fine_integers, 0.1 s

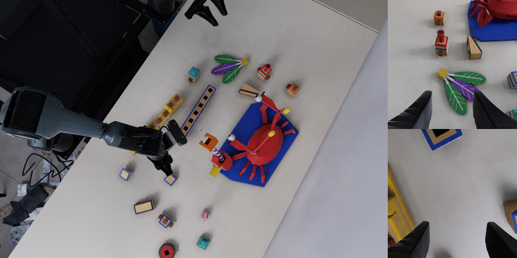R 301 -163 87, -2 -1 -100, 90 -43 -1, 51. L 232 279 203, 77 -7 -63, -10 -99 -1, 41. Camera 453 -195 964, -12 18 -98, 84 55 0
30087,-16266,8735,-26582,-16735,302,5103,23225,27946,20328,28089,-1489,13301,4104

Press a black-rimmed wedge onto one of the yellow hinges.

32031,-19965,8876,-27074,-15877,97,5144,23234,27955,20308,28096,-1492,13288,4206
